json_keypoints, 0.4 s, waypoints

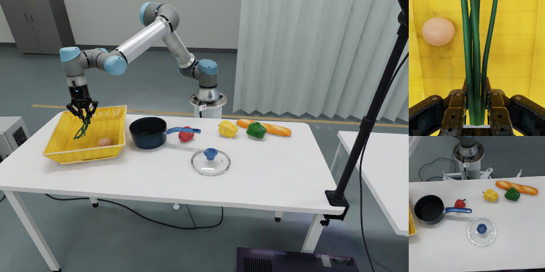R 740 -157 119, 8 9 -99, 74 -67 0, 20. Camera 1254 875 720, -67 -48 -56, -58 81 0
{"arm": {"points": [730.4, -167.7, 238.2, 725.3, -143.7, 119.1, 754.6, -170.4, 119.0]}}

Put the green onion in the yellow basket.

{"arm": {"points": [774.3, -249.5, 165.2, 777.8, -229.4, 46.5, 793.1, -242.8, 46.5]}}
